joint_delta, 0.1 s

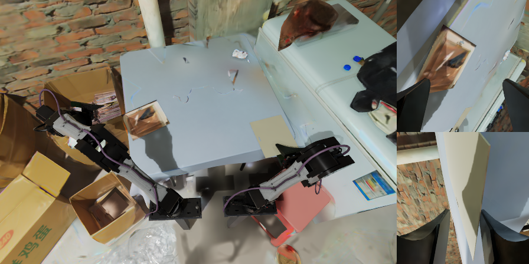R joints -70 120 32 26 -73 30, 242 -322 700, 95 21 -25, -25 -4 -97, 35. L joints 55 133 115 -50 48 -29, 394 468 817, 75 -23 -62, 60 -16 78, 85. Camera -160 48 1639, 48 -1 -88, -5 -100 -2

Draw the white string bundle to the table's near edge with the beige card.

R499502499497499499465 L500500500500500500501
